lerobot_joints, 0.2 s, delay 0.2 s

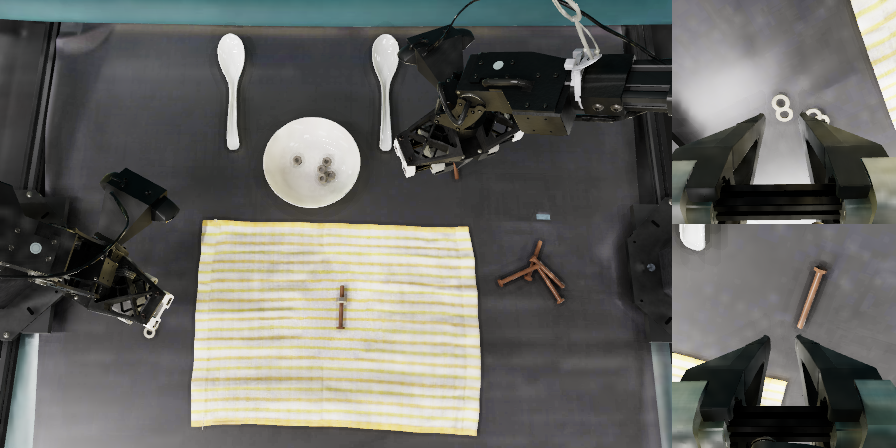R joints -22 12 21 0 58 48, 137 -136 57, -1 -3 -100, 34 -94 2, 18. L joints -12 -17 58 0 49 -74, -43 281 36, -1 0 -100, -46 -89 0, 24. Camera -162 6 797, 27 1 -96, 2 -100 -1
{"right_j1.pos": -22.3, "right_j2.pos": 12.0, "right_j3.pos": 21.1, "right_j4.pos": -0.1, "right_j5.pos": 58.4, "right_j6.pos": 48.0, "right_grip.pos": 29, "left_j1.pos": -11.7, "left_j2.pos": -16.7, "left_j3.pos": 57.9, "left_j4.pos": -0.4, "left_j5.pos": 48.7, "left_j6.pos": -74.4, "left_grip.pos": 40}

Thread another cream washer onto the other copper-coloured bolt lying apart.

{"right_j1.pos": -26.4, "right_j2.pos": 11.2, "right_j3.pos": 22.7, "right_j4.pos": -0.2, "right_j5.pos": 56.5, "right_j6.pos": 42.1, "right_grip.pos": 30, "left_j1.pos": -11.7, "left_j2.pos": -16.7, "left_j3.pos": 57.9, "left_j4.pos": -0.4, "left_j5.pos": 48.7, "left_j6.pos": -74.4, "left_grip.pos": 41}
